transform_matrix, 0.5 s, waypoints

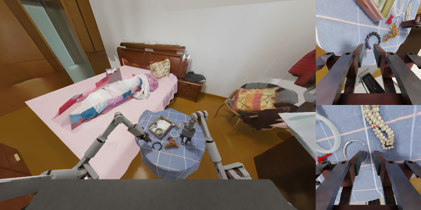R 483 -221 22, 1 1 -100, -43 -91 -1, 27. L 459 78 78, -10 -55 -83, -14 -82 56, 23. Base. Camera 113 0 752, 76 0 -65, 0 -100 -1
right matrix: 0.905 -0.425 0.006 0.483 -0.425 -0.905 0.006 -0.221 0.003 -0.008 -1.000 0.022; gripper: 0.027
left matrix: 0.985 -0.140 -0.101 0.459 -0.172 -0.818 -0.549 0.078 -0.006 0.558 -0.830 0.078; gripper: 0.023
base: 0.000 0.000 0.000

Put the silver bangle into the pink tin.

right matrix: 0.905 -0.425 0.008 0.482 -0.425 -0.905 0.005 -0.223 0.005 -0.008 -1.000 0.017; gripper: 0.000
left matrix: 0.985 -0.141 -0.097 0.462 -0.171 -0.817 -0.551 0.085 -0.002 0.559 -0.829 0.091
base: 0.000 0.000 -0.001
